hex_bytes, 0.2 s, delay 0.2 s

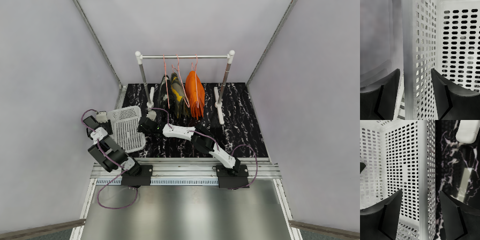R -281 860 437, -59 57 56, 77 61 19, 56. L -532 874 423, -28 76 59, 96 17 24, 45. Camera 963, -2 86 50, 100 2 0

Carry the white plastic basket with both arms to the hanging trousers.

7EC82080D80A8008107E5800800800800800800A01
